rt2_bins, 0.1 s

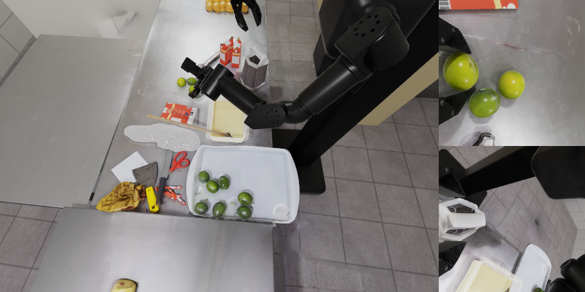R 286 -178 276, -46 62 -64, 81 59 -1, 62. L 559 -10 30, 48 -36 -80, -38 -91 17, 50. Camera 366 705 857, 4 -44 -90, -100 -7 -1

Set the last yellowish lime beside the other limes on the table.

0 128 128 128 128 128 128 103 128 128 127 128 128 128 161
